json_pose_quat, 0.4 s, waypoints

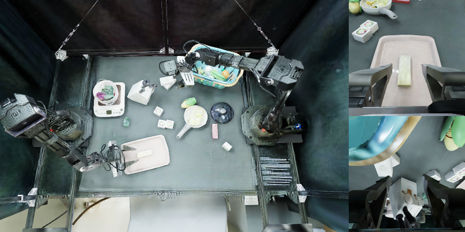R 199 -48 103, -12 45 -88, -97 -25 1, 51. L -145 143 67, 22 -86 -46, -97 -24 0, 44. Camera -271 -30 1015, 31 -1 -95, -1 -100 0
{"right": {"position": [0.199, -0.048, 0.103], "rotation": [0.146, -0.766, 0.596, 0.193], "gripper": 0.051}, "left": {"position": [-0.145, 0.143, 0.067], "rotation": [0.320, 0.672, -0.525, 0.412], "gripper": 0.044}}

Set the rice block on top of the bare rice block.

{"right": {"position": [0.178, -0.052, 0.113], "rotation": [0.153, -0.766, 0.593, 0.196]}, "left": {"position": [-0.143, 0.150, 0.074], "rotation": [0.320, 0.669, -0.529, 0.413]}}
